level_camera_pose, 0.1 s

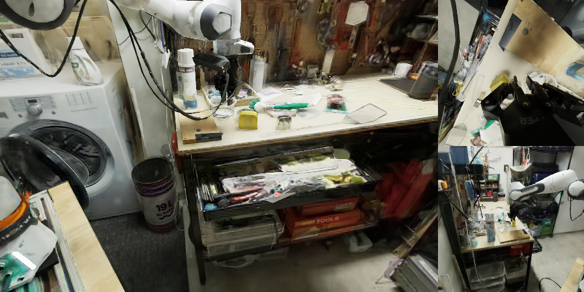R 25 307 774, 0 100 5, -67 -3 74, 31. Camera 413, -1 55 83, 100 2 0
R506577444500600505433497574031

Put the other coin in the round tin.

R496578436502600502435499576030
